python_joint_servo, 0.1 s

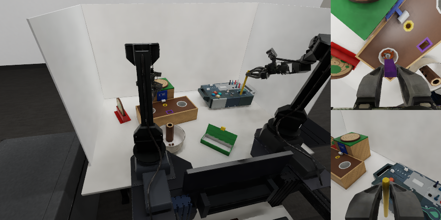R joints -40 -13 45 -105 -69 62, 344 -326 287, 70 59 -40, 65 -76 0, 11. L joints -9 11 15 -1 63 31, 384 242 173, 2 -1 -100, -63 -78 0, 23. Camera -402 323 664, 79 -17 -59, -21 -98 0
right.servo_j([-0.700, -0.225, 0.793, -1.837, -1.199, 1.078])
right.gripper.move(0.011)
left.servo_j([-0.150, 0.195, 0.262, -0.011, 1.091, 0.535])
left.gripper.move(0.023)

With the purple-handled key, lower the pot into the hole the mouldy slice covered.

right.gripper.move(0.000)
left.servo_j([-0.144, 0.187, 0.273, -0.011, 1.088, 0.532])
left.gripper.move(0.000)
